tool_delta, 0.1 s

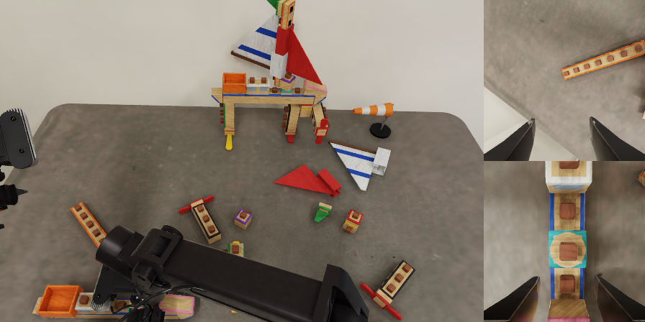R -170 657 193, -26 97 0, 1 0 100, 44. L -349 404 303, -3 88 48, 36 46 -81, 46. Camera 716, 1 76 65, 100 -1 0

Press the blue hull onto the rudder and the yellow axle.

R501500516500500499502 L500500500500500500501
